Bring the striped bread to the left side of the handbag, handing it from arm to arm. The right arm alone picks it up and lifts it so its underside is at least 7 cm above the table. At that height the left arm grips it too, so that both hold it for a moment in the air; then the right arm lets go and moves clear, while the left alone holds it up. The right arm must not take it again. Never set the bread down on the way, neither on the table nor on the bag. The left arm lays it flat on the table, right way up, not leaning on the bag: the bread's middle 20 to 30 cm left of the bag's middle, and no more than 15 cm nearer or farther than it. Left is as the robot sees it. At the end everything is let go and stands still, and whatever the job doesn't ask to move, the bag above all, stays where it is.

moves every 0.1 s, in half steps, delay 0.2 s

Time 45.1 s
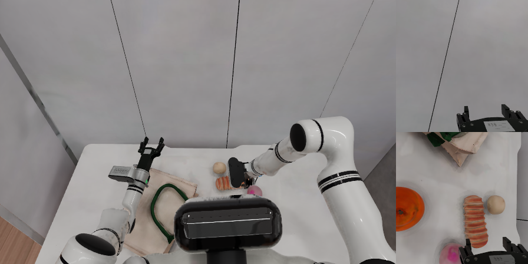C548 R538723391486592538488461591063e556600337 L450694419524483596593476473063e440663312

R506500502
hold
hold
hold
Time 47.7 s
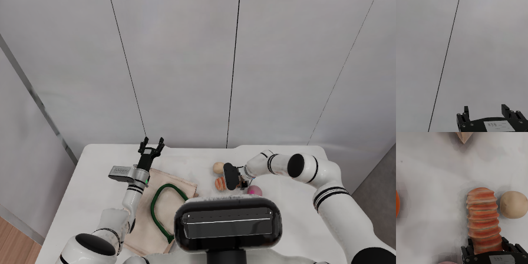C548 R537743399489592536486462592055e561627336 L452694419525484595593476471063e437662312

R473422498501494502487 L554506475466528523500e351412496
R464418493501492504500 L548496473465528531500e375400500
R458420485500490506500 L537492476465524533500
R454422480500492508500 L522488477466520536500
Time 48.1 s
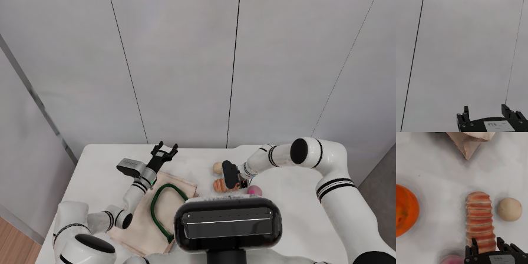C548 R534734394488594532484466593040e560615338 L467698414544506590588479458063e416651312

R500500500500500500500 L500500500500500500500
R500500500500500500500 L500500500500500500500
R500498485 L521518479491508510500
R484482504 L511484497
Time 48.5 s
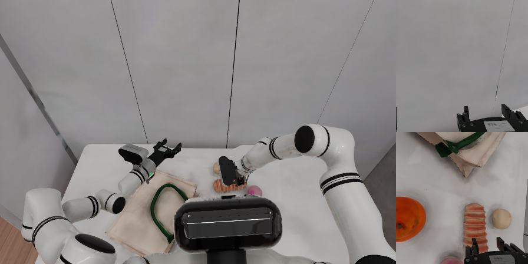C548 R530727390485594530481467593040e560606338 L470697412549523584587485453063e406639313

R493490515 L491502502
R493494508
R493494508
R493494508
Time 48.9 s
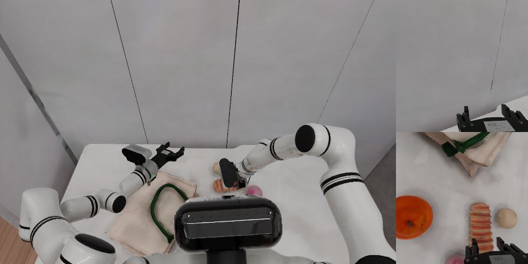C548 R530726388485594529481468593040e560605338 L472696411551526582586486451063e405638313

R496494507
R497496503
R499498504
hold
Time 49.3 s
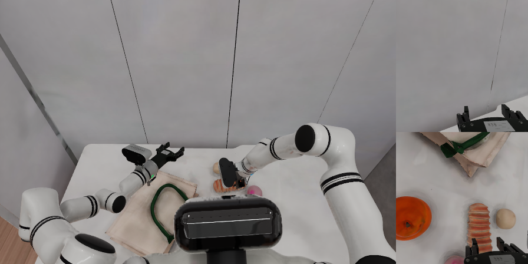C548 R530726389484594530481468593040e560605338 L472696410551526582586486451063e405638313

hold
hold
hold
R530504505501506496523
R559508514502512492523
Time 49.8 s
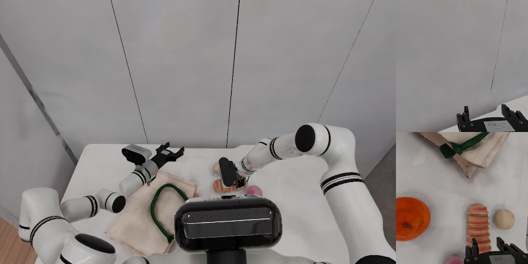C548 R529726389484594530481467593040e560605338 L472697410551527582586486451063e405638313

R545506510502508494516
R511500503
hold
hold
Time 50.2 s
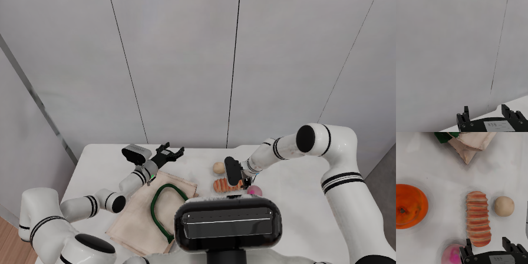C548 R537727391489594532485467593061e560605338 L472697410551527582586486451063e405638313

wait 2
R500522508501498498500
R497546518
R493570515
R494580513498498499500
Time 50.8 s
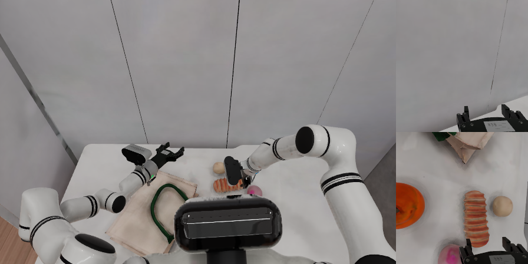C548 R536728394489594533484466592061e560609338 L472697410551527582586486451063e405638313

R494570506
R496556499
R497538497
R497528495
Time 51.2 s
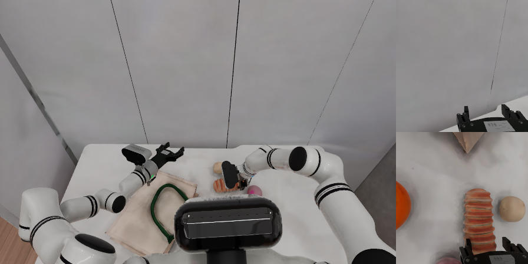C548 R535741398489594533482465592061e560625337 L472697410551527582586486451063e405638313

R497516495498502499478
R498510493498502499477
R498506491498500499483
R498506491498500501482
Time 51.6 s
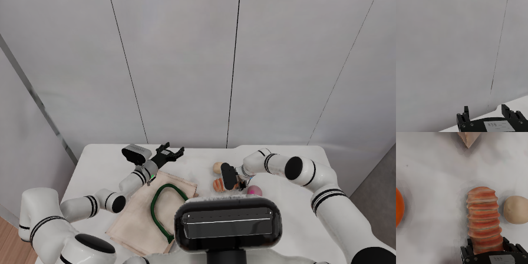C548 R535744399489594533483465592058e559631335 L472697410551527582586486451063e405638313

R498506491498500501482
R498506491
R498504491
R500504492
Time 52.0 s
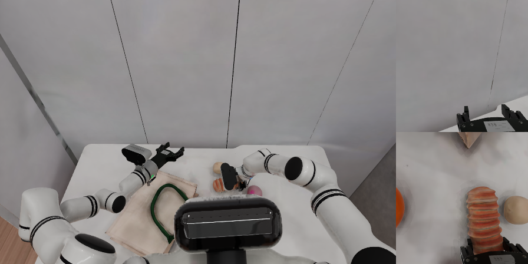C548 R535744399489594533483465592058e559631335 L472697410551527582586486451063e405638313

R500504492
R500504494
R500504494
R500504494
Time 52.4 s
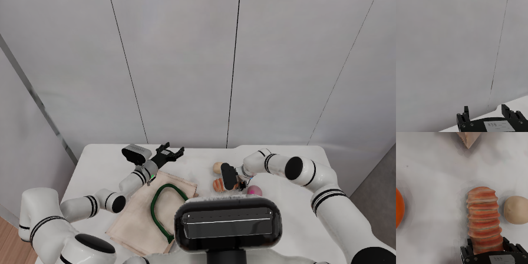C548 R535744399489594533483465592058e559631335 L472697410551527582586486451063e405638313

R500504494
R500504494
R500504494
R500504494
R500504494
R500504494
R500504494
R497472489498498499490 L509496469495506511500
R493442483 L519492439489514522500
R481408480500490500490 L517486424480522525500
R471386485505484504490 L508482427476524530500
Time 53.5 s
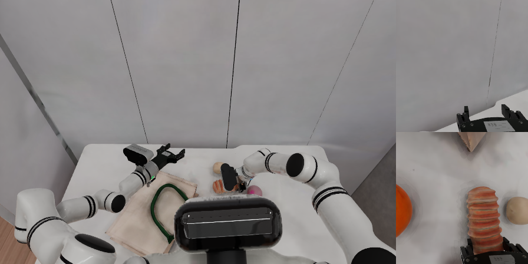C548 R535744396489594532484467593058e560629336 L473697408551529581586490450063e404637312

R455388476505480506490 L502468440480528532500
R446396471505478506490 L499458454481532528500
R422412481505482506490 L488466450486540525500
R402426491502486507490 L479480437487544521500
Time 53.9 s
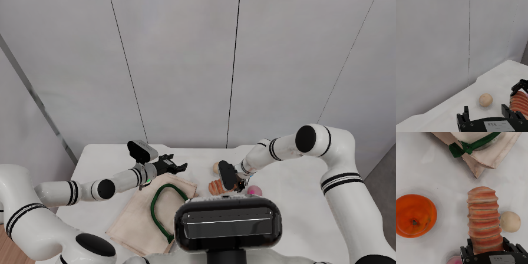C548 R528725386484595527474469592058e560605338 L476694391557554562575497434063e397617313

R395446495501490504490 L450526412487540515500
R403466496 L456534399486542504500
R416478493500496500490 L465530416489530495500
R431484494 L478522435494522492500
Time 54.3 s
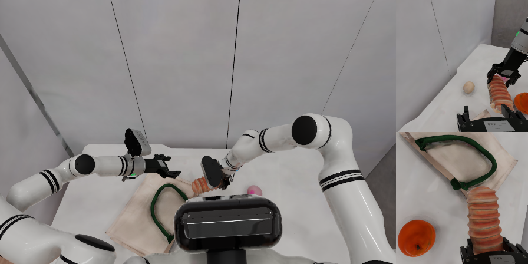C548 R510713382479594525468469589057e554596336 L471689379565565540549504413063e392617303

R468492501 L492512466498510493500
R484494504 L499504489
R496494507 L504498499
R495494509 L504498501
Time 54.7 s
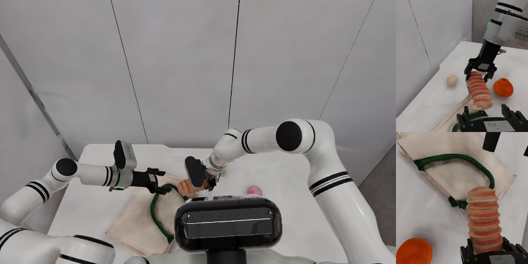C548 R500711380479595524466470589057e547597334 L467693369571564529537500407063e391623297

R495494509 L504498501
R495492509 L504498501
R496494505
R498496506
R499498504
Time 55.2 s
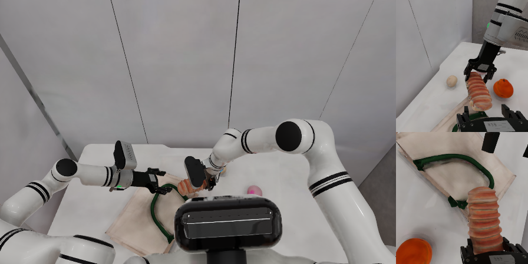C548 R499711380479595524466470589057e547597334 L467693369572564529538499407063e391624297

hold
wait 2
L520518504
L537536509
L556550515498500499500
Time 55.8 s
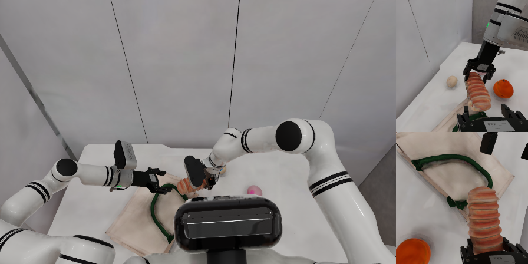C548 R499711381478594525466469589057e547597334 L467693369572563529538499407063e391624297

L564556522
L557544519
L545532516
L530520511
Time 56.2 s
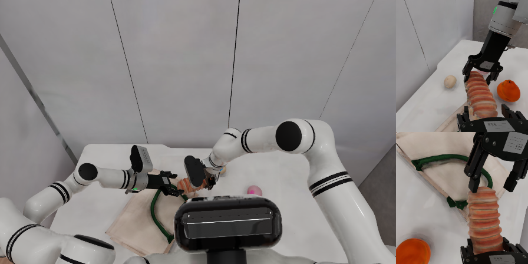C548 R499711381478594525466469589057e547597334 L478703372572564529538499408063e396631303

L522516504
L510508503500500500476
L502504501499500502476
L500502500499500502484
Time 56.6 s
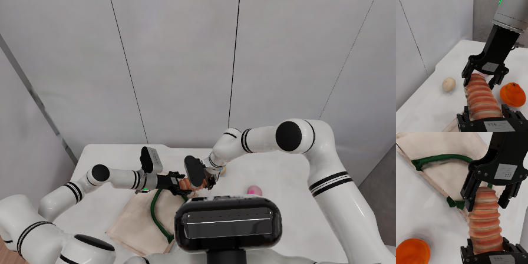C548 R499711381478594525466469589057e547597334 L483707374572563529538499408063e399635307

L500500500500500500487
L498500499500500500487
L498502499500500500487
hold
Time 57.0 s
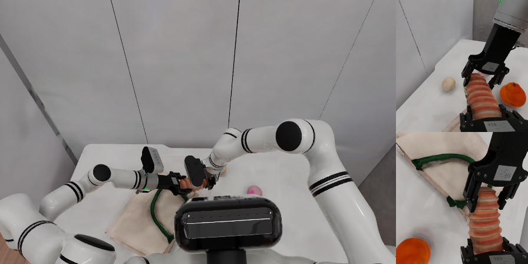C548 R499711381479594525466469589057e547597334 L484707374572564529538499408053e400635307

hold
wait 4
R500498500500500500514
R500498500500500500506
R501496498500500500505
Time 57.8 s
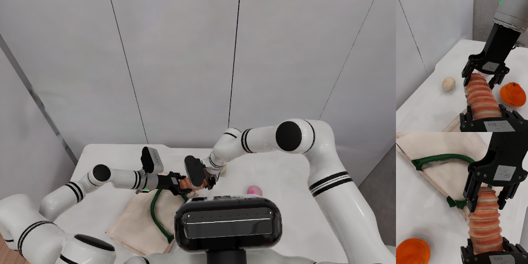C548 R499711381479594525466469589057e547597334 L483708374572563529538499408053e400635307

R503494497
R509470492
R514448488
R521416486
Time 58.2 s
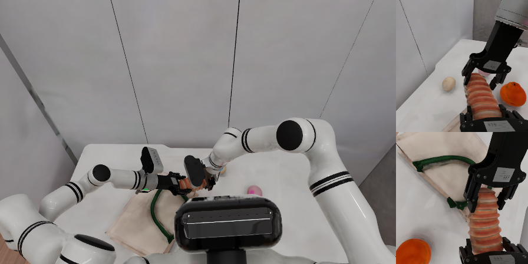C548 R499709380478594524466469589061e547595334 L483708374572564529538499408053e400635307

R527394481
R525386480
R524390482
R517434493
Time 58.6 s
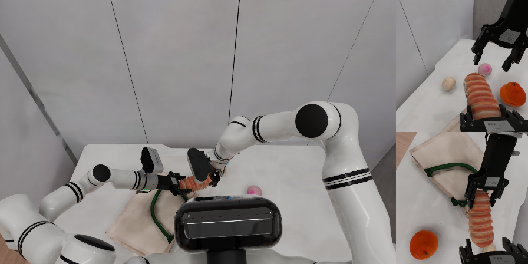C548 R503693375478595524466470589061e552582330 L483708374572564529538499408053e400635307

R508476502
R507500498
R505502497
R504500499
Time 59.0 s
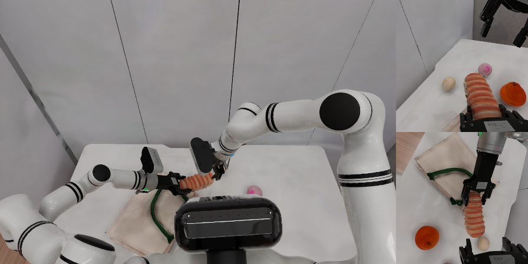C548 R505682374478594525466469589061e557573326 L483708374572564529538499408053e400635307

R504500501
R504500501
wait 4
L465498500500494500490
L429496499502488501490
L390498498502480501490
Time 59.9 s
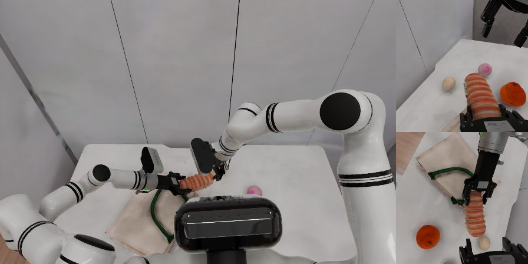C548 R505682374478594525466469589061e557573326 L483707374572563529538499408052e399635306

L374498495502476501490
L363502496500472500490
L363502496501472498490
L366502499502468499490
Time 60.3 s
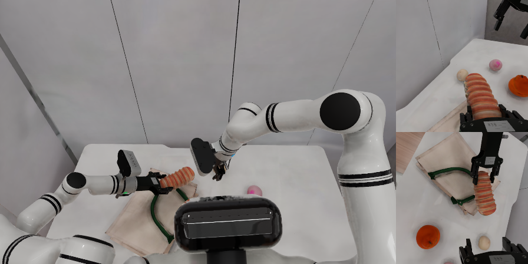C548 R505682374478594525466469589061e557573326 L462705375568562540550502413052e394634294

L369504498503466497490
L367510497503462497490
L370518496501458496490
L378534490501452496490
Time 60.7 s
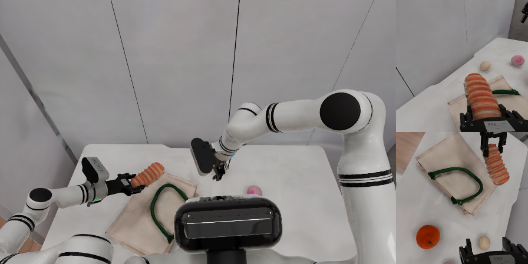C548 R505682374478594525466469589061e557573326 L436704376558559557568504427052e392634281

L378544488501448498490
L389564475499448498490
L396574472499450498490
L414592466497458497490
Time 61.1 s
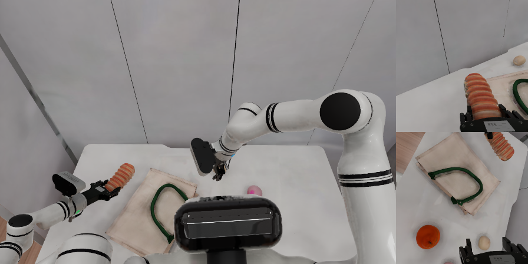C548 R505682374478594525466469589061e557573326 L411711375536557574588504453052e395639270

L428596470497464497490
L458586479497476497490
L481572488497486497490
L494552498499492496490
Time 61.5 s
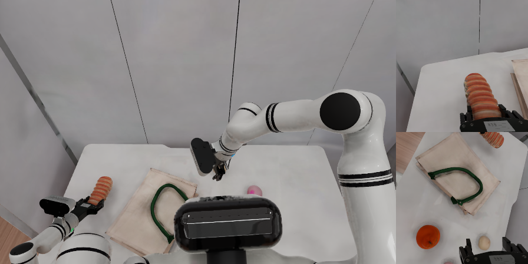C548 R505682374478594525466469589061e557573326 L394726370516558580597504478052e402649265

L498540499
L505526504
L505520504
L503510503
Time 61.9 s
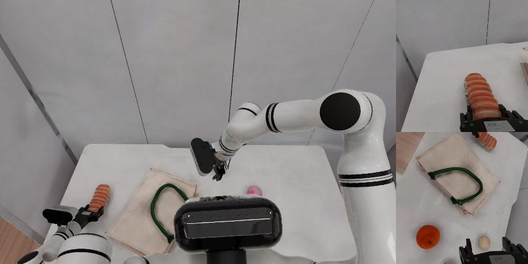C548 R505682374478594525466469589061e557573326 L390739368511559580599502485052e408656270

hold
hold
hold
hold
